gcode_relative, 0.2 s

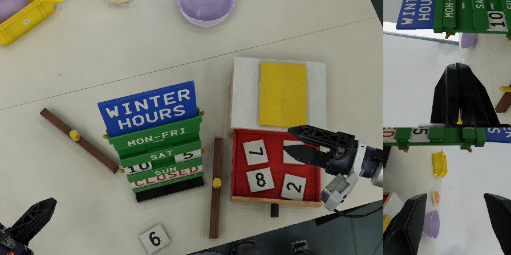R 245 -203 217, 55 83 -13, 21 1 98, 57. L 233 192 244, 58 -81 -11, -21 -1 -98, 0. Camera 77 9 939, 30 -8 -95, -24 -97 0

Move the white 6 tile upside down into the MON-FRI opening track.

T1 G91 G1 X0.0 Y0.0 Z0.0 A0.0 B0.0 C0.0 S58.4
T2 G91 G1 X2.2 Y-2.0 Z-0.2
